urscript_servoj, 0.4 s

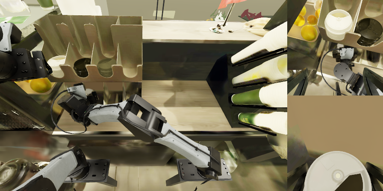R joints 69 153 120 8 51 17, 352 319 72, 93 26 -27, 29 -96 6, 88. L joints 30 57 91 -81 10 11, 197 331 347, 67 19 -72, 27 -96 0, 86. Camera -79 13 568, 65 -2 -76, -1 -100 2
servoj([1.2086, 2.6709, 2.0927, 0.1340, 0.8862, 0.2951]) # right
rq_move(26) # right
servoj([0.5211, 1.0025, 1.5942, -1.4106, 0.1727, 0.1857]) # left
rq_move(33) # left

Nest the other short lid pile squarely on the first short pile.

servoj([1.1988, 2.6947, 2.1677, -0.0164, 0.8545, 0.3801]) # right
rq_move(42) # right
rq_move(30) # left
